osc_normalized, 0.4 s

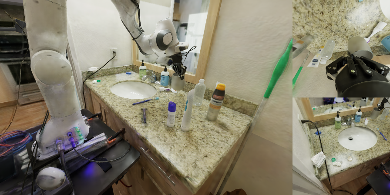R 623 -217 145, 35 -26 -90, 45 89 -8, 6. Camera -101 -568 383, 66 60 -45, 68 -74 1

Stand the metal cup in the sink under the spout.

[-0.002, 0.003, 0.000, 0.000, 0.000, 0.000, 1.00]
